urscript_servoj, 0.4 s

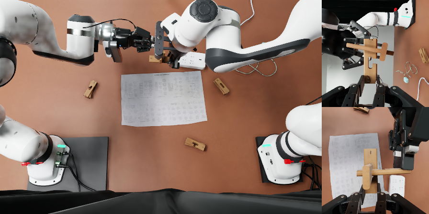R joints -30 32 98 -121 -45 124 0, 318 -22 300, 17 20 -97, 99 -5 16, 27. L joints -27 11 -4 -132 -107 101 -127, 381 28 316, -17 -99 0, -3 1 -100, 27. Camera -165 29 1102, 33 -1 -94, -1 -100 1
servoj([-0.5291, 0.5529, 1.7041, -2.1093, -0.7842, 2.1724, 0.0008]) # right
rq_move(178) # right
servoj([-0.4674, 0.1941, -0.0783, -2.2997, -1.8704, 1.7712, -2.2139]) # left
rq_move(178) # left

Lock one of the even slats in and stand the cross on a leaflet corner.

servoj([-0.5278, 0.5564, 1.7007, -2.0909, -0.7798, 2.1593, -0.0152]) # right
rq_move(255) # right
servoj([-0.4684, 0.1925, -0.0771, -2.3054, -1.8618, 1.7668, -2.2155]) # left
rq_move(254) # left
